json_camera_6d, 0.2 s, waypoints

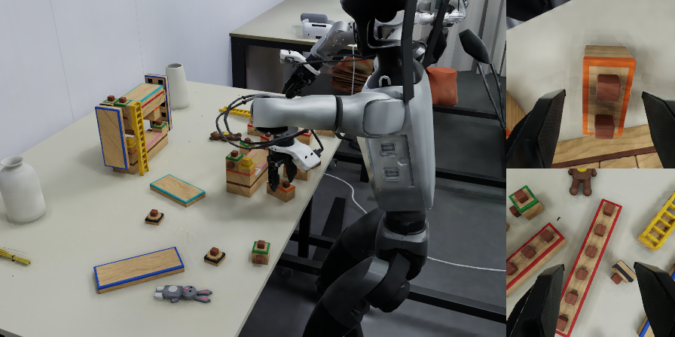R 95 -209 1403, -63 68 37, -2 -49 87, 47. L 70 36 1165, 1 87 49, -69 37 -63, 54. Camera 638, 0 -87 -49
{"right": {"position": [0.095, -0.209, 1.403], "rotation": [-0.775, -0.545, -0.320, -0.020, -0.485, 0.874], "gripper": 0.047}, "left": {"position": [0.070, 0.036, 1.165], "rotation": [0.727, 0.334, -0.600, -0.687, 0.366, -0.628], "gripper": 0.054}}

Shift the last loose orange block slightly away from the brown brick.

{"right": {"position": [0.095, -0.209, 1.403], "rotation": [-0.776, -0.544, -0.319, -0.019, -0.486, 0.874], "gripper": 0.047}, "left": {"position": [0.068, 0.048, 1.174], "rotation": [0.727, 0.342, -0.595, -0.687, 0.361, -0.631], "gripper": 0.054}}
